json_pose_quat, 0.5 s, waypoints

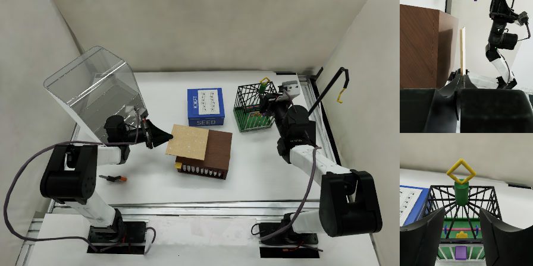R 454 -244 236, 98 18 1, 18 -98 1, 48. L 320 127 160, 34 -93 -12, 13 -8 99, 2. Camera -80 2 882, 50 1 -87, 1 -100 -1
{"right": {"position": [0.454, -0.244, 0.236], "rotation": [0.062, -0.701, -0.066, -0.707], "gripper": 0.048}, "left": {"position": [0.320, 0.127, 0.160], "rotation": [0.659, 0.729, 0.166, 0.084], "gripper": 0.002}}

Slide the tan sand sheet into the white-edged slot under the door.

{"right": {"rotation": [0.063, -0.705, -0.066, -0.703]}, "left": {"position": [0.323, 0.127, 0.175], "rotation": [0.667, 0.725, 0.138, 0.102], "gripper": 0.000}}
